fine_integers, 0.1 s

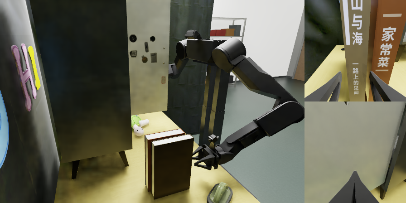R 308 -264 342, 48 88 0, 88 -48 -1, 0. L 280 381 139, 100 0 0, 0 -100 0, 46. Camera 676 933 651, -32 -88 -34, -94 35 0
30755,-26420,34232,-15643,-9224,-15625,0,27975,38056,13853,22156,-38,22232,4566

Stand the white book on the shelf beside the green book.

30750,-26400,34217,-15648,-9219,-15621,0,28443,38041,13787,22147,-95,22175,4085
